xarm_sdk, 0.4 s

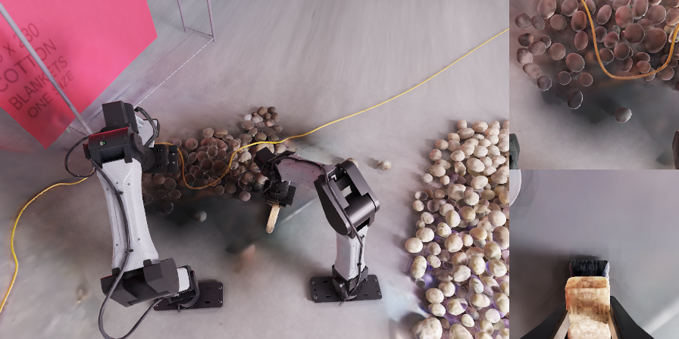R 281 -52 22, 1 1 -100, -33 -94 -1, 22. L 273 278 307, 46 1 -89, 2 -100 0, 98. Camera -166 25 929, 55 0 -84, -4 -100 -2
right.set_servo_cartesian([281.0, -51.9, 22.2, -179.5, -0.2, -19.2])
right.set_gripper_position(192)
left.set_servo_cartesian([273.3, 277.9, 306.6, -179.7, -27.6, 1.1])
left.set_gripper_position(850)

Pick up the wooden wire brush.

right.set_servo_cartesian([283.4, -47.2, 44.7, -176.8, 0.3, -20.0])
right.set_gripper_position(0)
